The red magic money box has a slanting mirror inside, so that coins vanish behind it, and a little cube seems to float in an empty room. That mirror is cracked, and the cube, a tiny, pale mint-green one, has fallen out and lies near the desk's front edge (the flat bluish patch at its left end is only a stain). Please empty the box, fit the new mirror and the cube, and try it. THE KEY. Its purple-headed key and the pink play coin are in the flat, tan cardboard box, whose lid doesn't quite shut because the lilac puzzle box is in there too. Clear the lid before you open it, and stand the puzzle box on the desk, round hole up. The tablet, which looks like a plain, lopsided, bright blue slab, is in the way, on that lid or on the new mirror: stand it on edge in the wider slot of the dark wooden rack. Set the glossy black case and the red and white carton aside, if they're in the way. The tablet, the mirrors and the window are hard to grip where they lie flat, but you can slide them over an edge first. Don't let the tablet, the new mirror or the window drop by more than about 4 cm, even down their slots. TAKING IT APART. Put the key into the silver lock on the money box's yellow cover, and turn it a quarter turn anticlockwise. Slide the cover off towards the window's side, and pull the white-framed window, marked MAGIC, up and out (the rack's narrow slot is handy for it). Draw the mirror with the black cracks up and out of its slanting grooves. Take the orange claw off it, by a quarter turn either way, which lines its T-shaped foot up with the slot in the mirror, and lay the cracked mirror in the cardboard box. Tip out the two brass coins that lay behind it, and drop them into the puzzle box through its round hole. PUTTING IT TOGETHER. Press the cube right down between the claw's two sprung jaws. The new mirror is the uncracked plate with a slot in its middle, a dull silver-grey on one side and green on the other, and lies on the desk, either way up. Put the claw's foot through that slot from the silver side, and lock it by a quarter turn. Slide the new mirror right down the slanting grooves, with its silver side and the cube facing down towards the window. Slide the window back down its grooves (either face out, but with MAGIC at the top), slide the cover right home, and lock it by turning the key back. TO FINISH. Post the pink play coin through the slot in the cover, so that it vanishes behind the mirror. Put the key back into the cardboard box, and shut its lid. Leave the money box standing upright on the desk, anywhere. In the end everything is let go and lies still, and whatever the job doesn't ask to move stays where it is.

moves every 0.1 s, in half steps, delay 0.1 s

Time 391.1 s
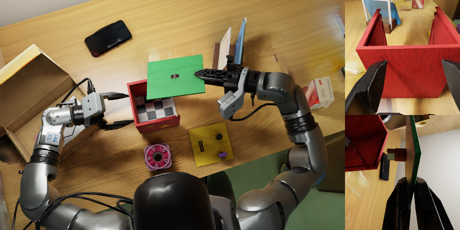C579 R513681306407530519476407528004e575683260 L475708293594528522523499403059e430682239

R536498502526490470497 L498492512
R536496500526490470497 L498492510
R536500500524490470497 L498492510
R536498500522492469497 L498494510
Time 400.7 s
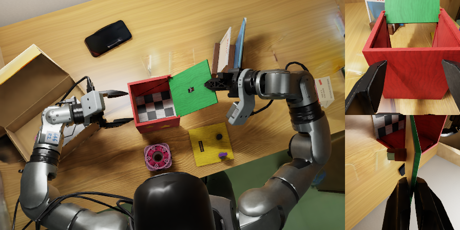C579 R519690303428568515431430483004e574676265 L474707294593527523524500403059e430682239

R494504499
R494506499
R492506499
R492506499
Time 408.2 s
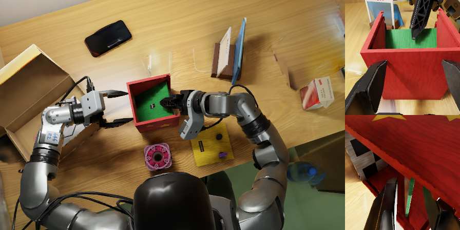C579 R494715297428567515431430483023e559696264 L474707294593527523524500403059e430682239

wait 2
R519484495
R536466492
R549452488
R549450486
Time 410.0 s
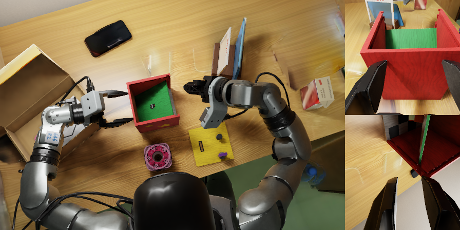C579 R510703305441576528419443485023e568684267 L474707294593527523524500403059e430682239

R529492530506512487500
R529492532507512485500
R529492532509514485500
R527494529506512487500
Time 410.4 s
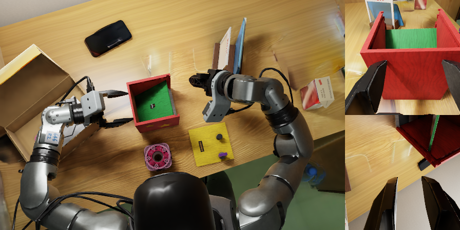C579 R514701310449579534414450487023e568681268 L474707294593527523524500403059e430682239

R529494530506514487506e509474504
R531492530507514485506e509472504
R531494530509514485500
R528494527508512487500
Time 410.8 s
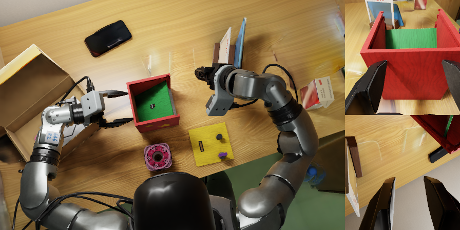C579 R518700315458581540410458491028e568677269 L474707294593527523524500403059e430682239

R530494528506512487500
R532492528506514487500
R534494528509514485500
R536494529509514485500
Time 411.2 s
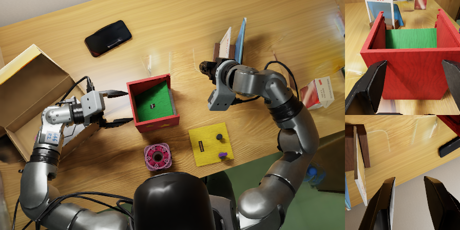C579 R521699318465582545407464494028e568676270 L474707294593527523524500403059e430682239

R535494531509514485500e506476501
R530494526506512487500e506476501
R528498523506512489500
R526502523506512489500
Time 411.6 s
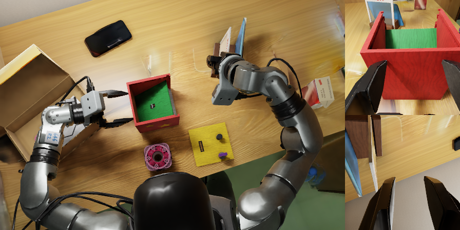C579 R525698322474583549404472497028e568673271 L474707294593527523524500403059e430682239

R530498526508514489500
R528496525508512489500
R527496521506512489500
R525496521506510491500
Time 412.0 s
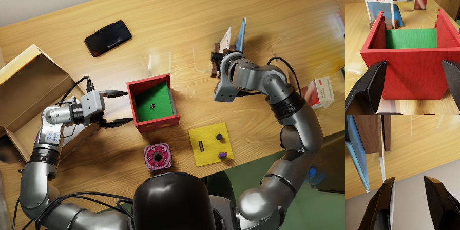C579 R529699325482583553403477502028e568672271 L474707294593527523524500403059e430682239

R522496516505508493500
R520496516505508493500e504486499
R516496515505506493500e504486499
R520498516505508493500
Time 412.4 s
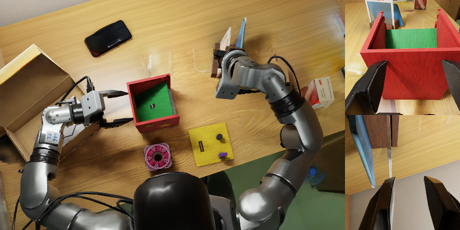C579 R531699327488582555402482504028e568671271 L474707294593527523524500403059e430682239

R518500513505508495500
R518498513505508495500
R518496513505508497500
R516496513505506497500
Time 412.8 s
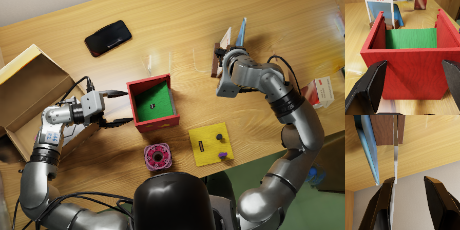C579 R533700328491582556401485506028e568670271 L474707294593527523524500403059e430682239

R514496513505506497500
R514496511505506495500
R514496511505506497500
R514494513505506497500
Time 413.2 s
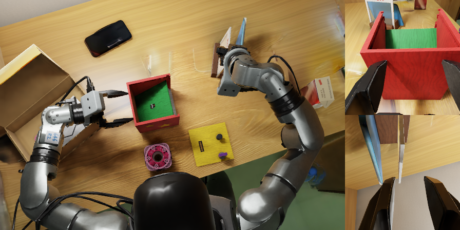C579 R534700329493582557401487508028e568670271 L474707294593527523524500403059e430682239

R514496513505506495500
R514496513505506495500
R514494511505506497500
R514494513505506497500
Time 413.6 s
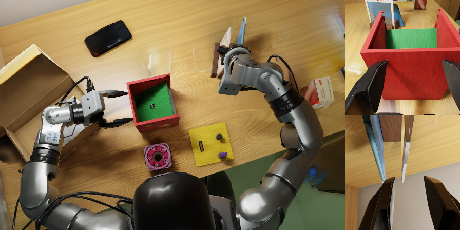C579 R536701330497581558401489510028e567670272 L474707294593527523524500403059e430682239

R512494510505506497500
R512494510505506497500
R509492508
R507492505
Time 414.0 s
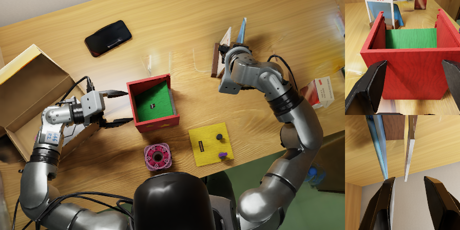C579 R536701331498581559401490511028e567670272 L474707294593527523524500403059e430682239

R507492505
R507492505
R505492505
R505492505
R507492505
R505492505
R505492505
R507494505
R505492505
R507492505
R507492505
R507492505
R507492505
R507492505
R507492505
R507492505
R507492505
R505494505
R505494505
R504496503
R502498502
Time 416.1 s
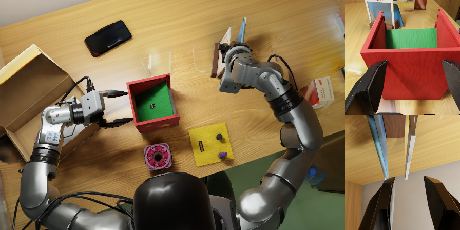C579 R537700331499580560401490511028e567671272 L474707294593527523524500403059e430682239

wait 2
R501510504
R499522506
R499532508
R499526506
R501524506
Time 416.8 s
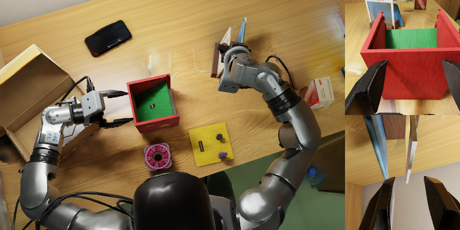C579 R536704333499580560401490512028e567672272 L474707294593527523524500403059e430682239

R501528504
R499532504
R499530506
R499522504
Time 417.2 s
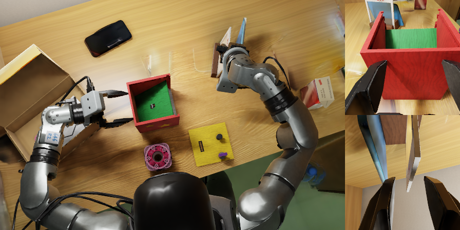C579 R536708334499580560401490512028e566673272 L474707294593527523524500403059e430682239

R502514500
R502508498
R500506498498498500471
R500506498498498500471
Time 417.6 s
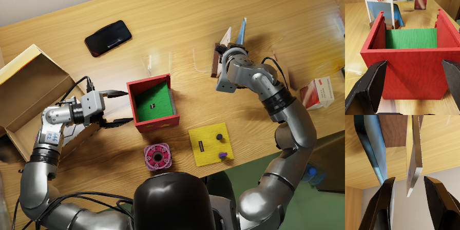C579 R536709334500580560401490512022e566674272 L474707294593527523524500403059e430682239

R500506498498498500486
R502504498
R502504498
R502504498
R504482499
R507462497
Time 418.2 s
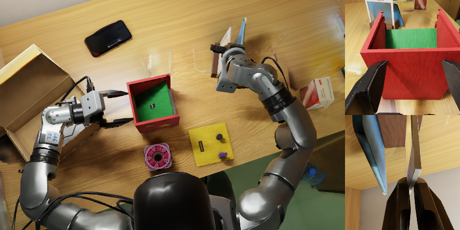C579 R536709334499580560401490511004e566674272 L474707294593527523524500403059e430682239

R507444497
R507440497
R505462497
R500482498
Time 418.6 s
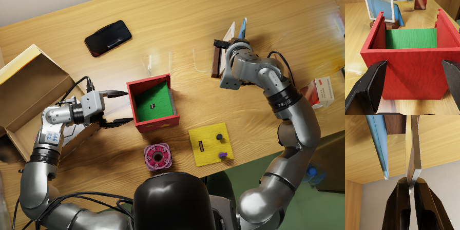C579 R537700334499580560401491511004e566670273 L474707294593527523524500403059e430682239

R500496500
R500494502
R498494502
R498494500
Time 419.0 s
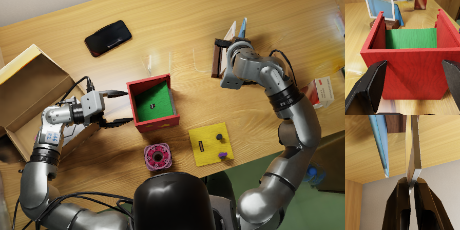C579 R537700333499580559401491511004e566669273 L474707294593527523524500403059e430682239

R498496500
R498496500
R498496502
R498496500
R500496500
R498496500
R498496502
R498496502
R498496500
R498496500
R498496500
R498496502
R498496502
R498496500
R498496500
R498496500
R498496502
R498496502
R498496500
R498496500
R498496500
R490488500e498496502
R466470498506494503497e493484505
R435448490509484506497e488468510
R409432476509476506497e484454509
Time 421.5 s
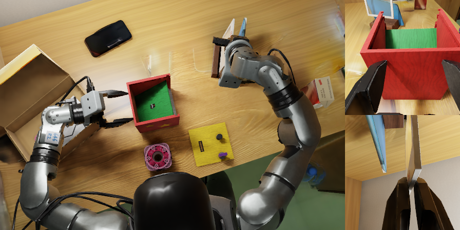C579 R534696334498579561401490509004e565667273 L474707294593527523524500403059e430682239

R398424459507474505497e478440508
R398430443504474503497e477432504
R409442429498476498497e478428498
R429458420493482493497e479428492
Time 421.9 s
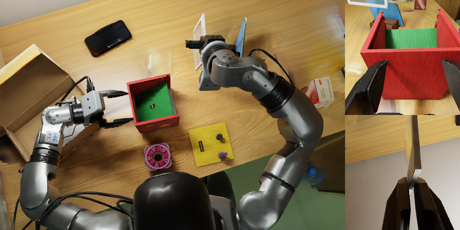C579 R514678325483573566401488488004e561654274 L474707294593527523524500403059e430682239

R449474420488488488497e480432486
R473490426486494485497e485440481
R491500437486500487497e489450480
R503506452488504490497e495462483
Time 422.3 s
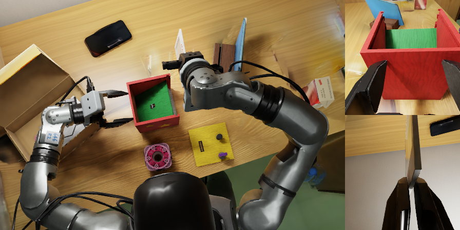C579 R506672312484577562402495481004e558643272 L474707294593527523524500403059e430682239

R505508470491506492497e496478489
R506508487493506495497e497490495
R504506499496504499497
hold
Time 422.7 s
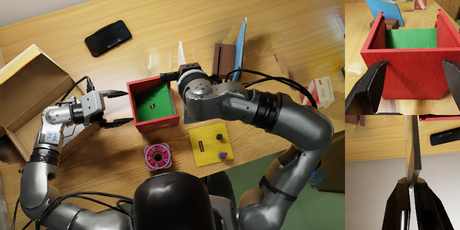C579 R507673308488580559402498482004e557639270 L474707294593527523524500403059e430682239

hold
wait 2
R495500495500502500497
R486498485498500498497
R481498478499496496497
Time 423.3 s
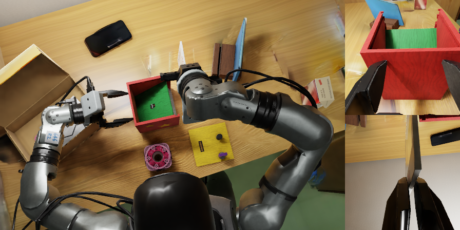C579 R506673307488580559401498483004e557638270 L474707294593527523524500403059e430682239

R481496478498494498497
R483496483e490476488
R483496483500496498497e488474486
R488502486
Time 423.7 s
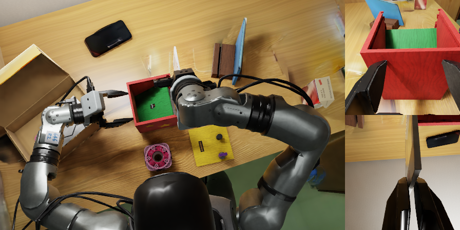C579 R503671304488579560402499481004e555636269 L474707294593527523524500403059e430682239

R492508486496498497497
R490502488
R490500488500496498497
R490498490e490482488
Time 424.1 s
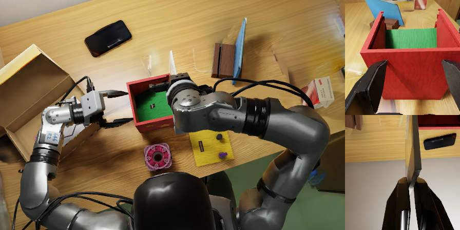C579 R501672302488580558402500479004e553634268 L474707294593527523524500403059e430682239

R490498490e490480486
R493502493
R497508495
R498506498
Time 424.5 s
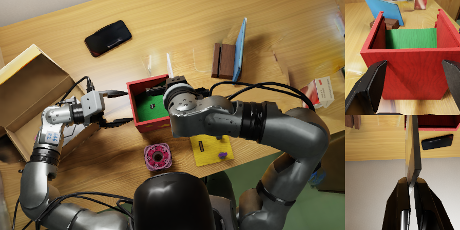C579 R500672301488580559402501479004e552632267 L474707294593527523524500403059e430682239

R498508500
R498510500
R500510500e497492493
R500512502e497492493
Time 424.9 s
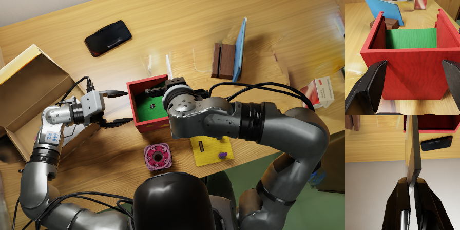C579 R500673300488580558402501478004e552632267 L474707294593527523524500403059e430682239

R502512502
R500514500
R500512500
R500512500
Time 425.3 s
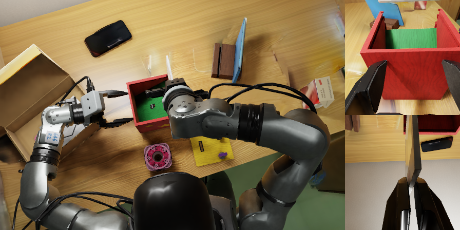C579 R500674300488580558402501479004e551631266 L474707294593527523524500403059e430682239

R500510502
R500506502
R500504502
R502504502
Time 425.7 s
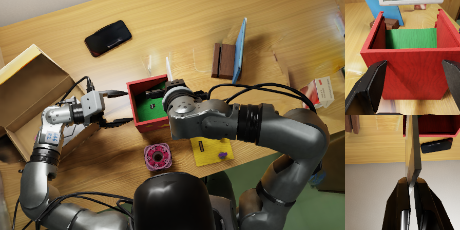C579 R500675300488581558402501479004e551631266 L474707294593527523524500403059e430682239

R502504502
R502504502
R501502504
R501502504
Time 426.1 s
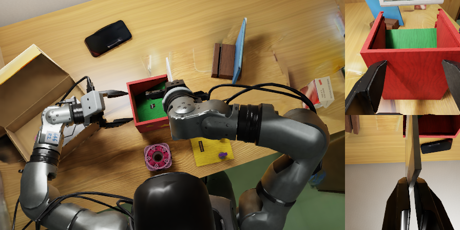C579 R500675300488581558402501478004e551631266 L474707294593527523524500403059e430682239

R501502504
R501502504
R501502504
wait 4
R498502500
R496506497
R496506497
